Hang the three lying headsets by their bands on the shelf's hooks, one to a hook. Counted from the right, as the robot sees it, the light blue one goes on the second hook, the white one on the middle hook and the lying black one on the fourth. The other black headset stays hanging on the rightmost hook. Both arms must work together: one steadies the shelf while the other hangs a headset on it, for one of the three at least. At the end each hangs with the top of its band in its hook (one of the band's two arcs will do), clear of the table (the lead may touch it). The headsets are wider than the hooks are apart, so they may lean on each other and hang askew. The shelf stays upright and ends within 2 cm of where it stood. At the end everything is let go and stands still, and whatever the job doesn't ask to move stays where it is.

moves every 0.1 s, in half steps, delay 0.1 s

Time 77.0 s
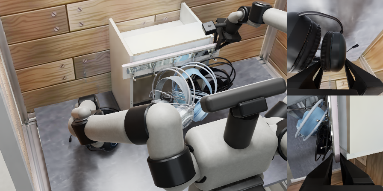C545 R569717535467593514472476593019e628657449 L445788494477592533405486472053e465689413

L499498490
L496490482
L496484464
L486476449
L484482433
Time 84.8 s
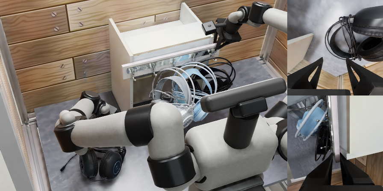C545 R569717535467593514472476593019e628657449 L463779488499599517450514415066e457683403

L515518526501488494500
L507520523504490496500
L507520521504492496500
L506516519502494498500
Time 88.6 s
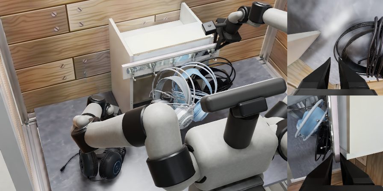C545 R569717535467593514472476593019e628657449 L466790497503598520465520408021e465695411

L500512504
L501514506500498502500
L499512506502496502500
L501512506
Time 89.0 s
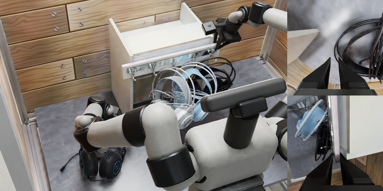C545 R569717535467593514472476593019e628657449 L465792498501598521466520408021e467696413

L500514504
L500514502
L506514501
L506516501
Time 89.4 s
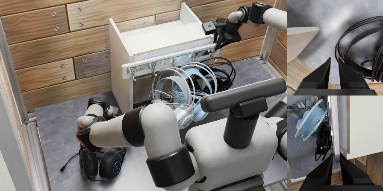C545 R569717535467593514472476593019e628657449 L465794500501598521467520408021e468697414

L504516502
L504516502
L506514501
L506514501
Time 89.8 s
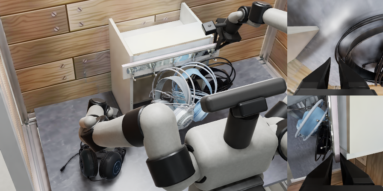C545 R569717535467593514472476593019e628657449 L464796500500598522467520408021e470699416

L506514501
L506514501
L506516499
L506516499
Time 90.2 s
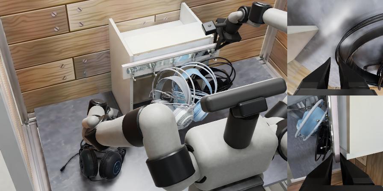C545 R569717535467593514472476593019e628657449 L464798501500598522467521408021e472700417

L506516499
L508516501
L510516501
L510516501
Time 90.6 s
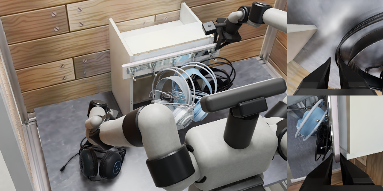C545 R569717535467593514472476593019e628657449 L464801502500598522467521408021e475701419

L508516499
L508516497
L510512497
L508508497
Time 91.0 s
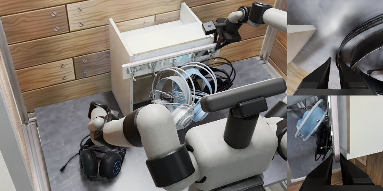C545 R569717535467593514472476593019e628657449 L464803502500598522467521408021e477703421

L504504498
L504504496
L504504496
L502502498
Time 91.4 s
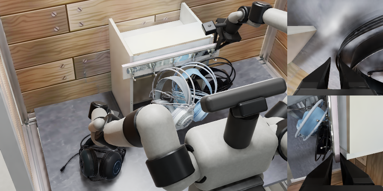C545 R569717535467593514472476593019e628657449 L465803502500598522467521408021e478703421

hold
L504502498
L504502498
L502502496
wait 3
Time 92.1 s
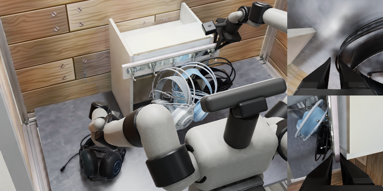C545 R569717535467593514472476593019e628657449 L465803502501598521467520408021e478703421

hold
hold
hold
L500500500500498500478
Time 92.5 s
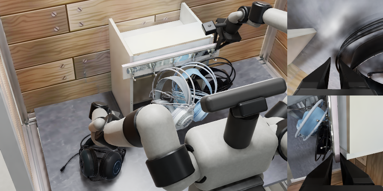C545 R569717535467593514472476593019e628657449 L466803502501598521467521408021e478703421

L500500500500498500478
L498500500500498500491
L498500500500500500494
L498500500500500502494
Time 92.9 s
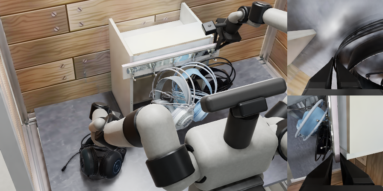C545 R569717535467593514472476593019e628657449 L466804502502598521467521408007e478703421

L498500500500500502494
hold
L496498500
L496490498
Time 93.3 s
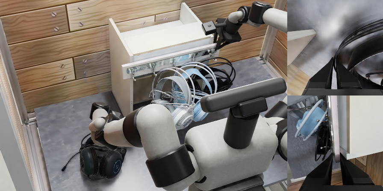C545 R569717535467593514472476593019e628657449 L466804502501598521467520408007e477703421

L495484495502500500494
L493472491504500500494
L485460492506500501494
L481444492508500501494
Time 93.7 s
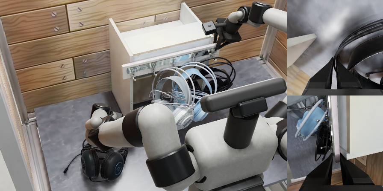C545 R569717535467593514472476593019e628657449 L468802499503597522467522408007e473701417

L479434490508500501494
L482424488508502501494
L486422484508504501494
L486438487508502501494
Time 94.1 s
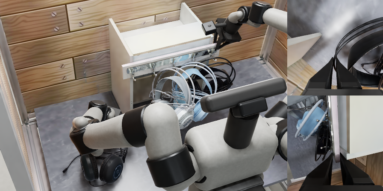C545 R569717535467593514472476593019e628657449 L468792497505596526466526410007e464694410

L488438487508502501494
L496432482506502499494
L498424482508504499494
L496422484508502501494
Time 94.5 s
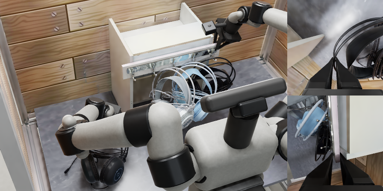C545 R569717535467593514472476593019e628657449 L469779491508595530463531412007e456685401

L498420482508502501494
L502422482506504499494
L506424481506504499494
L508424479504504500494
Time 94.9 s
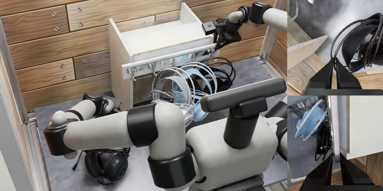C545 R569717535467593514472476593019e628657449 L471766487510594534461535415007e452675394

L512424480504504500494
L514424482504504502494
L516426480504504502494
L518428480
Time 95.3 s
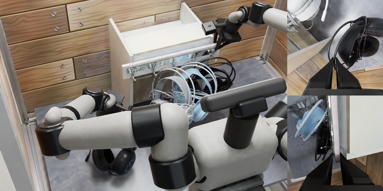C545 R569717535467593514472476593019e628657449 L475753482513593535459538417006e451665387

L520428484502504500494
L526428485
L531430486502506502494
L537432490
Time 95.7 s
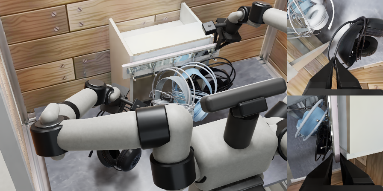C545 R569717535467593514472476593019e628657449 L481740477515592536457539418006e451658381

L539434493500504500495
L542436497500504500495
L547440507500504502495
L550442514500504502494
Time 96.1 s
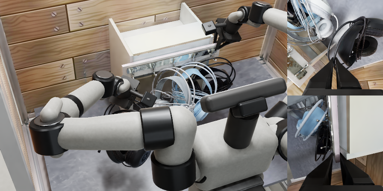C545 R569717535467593514472476593019e628657449 L489731475517592534455538419006e452653379

L554444518500506502495
L565452525500506500495
L564458531
L560464531500504500495
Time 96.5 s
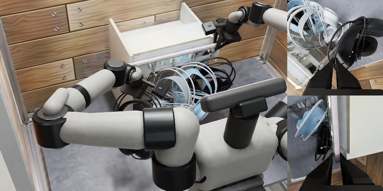C545 R569717535467593514472476593019e628657449 L500722478518593532454537419006e453651383

L539472522
L531478523
L523484525
L521484526
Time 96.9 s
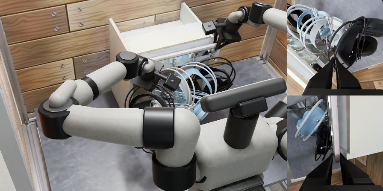C545 R569717535467593514472476593019e628657449 L508718481519593531452536420006e455652389

L525484521
L516484518500502502495
L512484517
L512486515
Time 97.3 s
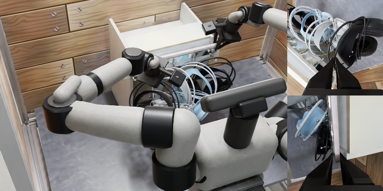C545 R569717535467593514472476593019e628657449 L512718485519593531452536420006e456653394

L512486515
L508486513
L508486513
L508486513
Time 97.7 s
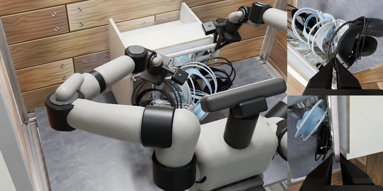C545 R569717535467593514472476593019e628657449 L515717487519593530451536420006e457653396

L505488509
L501486508
L499488506
L499488506
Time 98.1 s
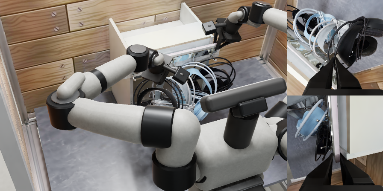C545 R569717535467593514472476593019e628657449 L516717488519593530451536420006e457653397

L499488506
L499488506
L498490504
L498496502
hold
